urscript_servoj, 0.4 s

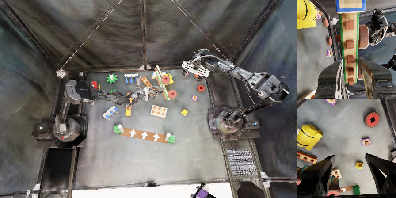R joints -49 -7 22 1 73 72, 241 -263 157, 0 2 -100, -51 -86 -2, 63. L joints 21 31 25 1 -58 -82, 196 -93 126, 33 -94 1, -13 -3 99, 31. Camera -276 10 1033, 42 -2 -91, -5 -100 0
servoj([-0.8617, -0.1238, 0.3821, 0.0125, 1.2776, 1.2582]) # right
rq_move(7) # right
servoj([0.3601, 0.5464, 0.4367, 0.0152, -1.0053, -1.4343]) # left
rq_move(134) # left

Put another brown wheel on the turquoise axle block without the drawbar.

servoj([-1.1495, -0.1776, 0.6423, 0.0064, 1.0879, 1.3073]) # right
rq_move(2) # right
servoj([0.3488, 0.5617, 0.4050, 0.0076, -0.9844, -0.8315]) # left
rq_move(255) # left
